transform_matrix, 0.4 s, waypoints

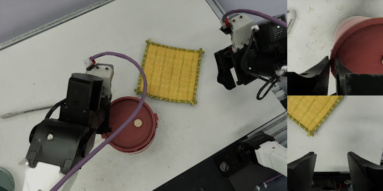R 237 -321 204, 48 0 -88, 1 -100 0, 54. L 298 42 189, 36 -28 -89, -58 -82 2, 8. Camera 158 2 775, 23 -14 -96, -48 -88 1
right matrix: 0.876 0.011 0.482 0.237 0.010 -1.000 0.004 -0.321 0.482 0.002 -0.876 0.204; gripper: 0.054
left matrix: 0.734 -0.576 0.359 0.298 -0.505 -0.817 -0.280 0.042 0.454 0.024 -0.890 0.189; gripper: 0.008

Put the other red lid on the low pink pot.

right matrix: 0.876 0.011 0.481 0.237 0.010 -1.000 0.003 -0.321 0.481 0.003 -0.876 0.204; gripper: 0.053
left matrix: 0.748 -0.576 0.331 0.293 -0.511 -0.817 -0.266 0.041 0.424 0.030 -0.905 0.177; gripper: 0.000
